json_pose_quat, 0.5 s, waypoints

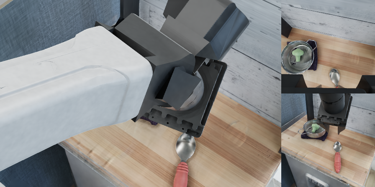R 283 -12 92, 54 14 -83, 23 -97 -1, 34. Camera 9 -160 588, 46 36 -81, 62 -79 0
{"arm": {"position": [0.283, -0.012, 0.092], "rotation": [0.040, -0.951, -0.111, -0.286], "gripper": 0.034}}

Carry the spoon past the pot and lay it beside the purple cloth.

{"arm": {"position": [0.212, -0.068, 0.066], "rotation": [0.072, -0.931, -0.215, -0.287], "gripper": 0.040}}
